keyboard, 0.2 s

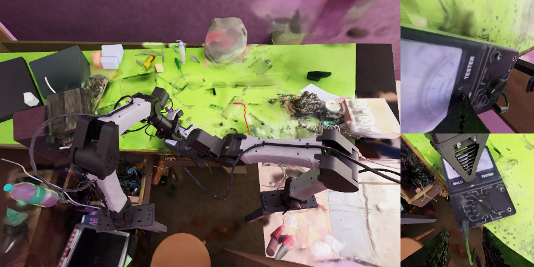R -34 727 311, -43 80 42, 69 -1 72, 38. L -98 777 380, 52 84 -15, 83 -54 -16, 0. Camera 839, -2 89 46, 100 2 0

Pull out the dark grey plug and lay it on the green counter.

R> a2 f12 w2 x6
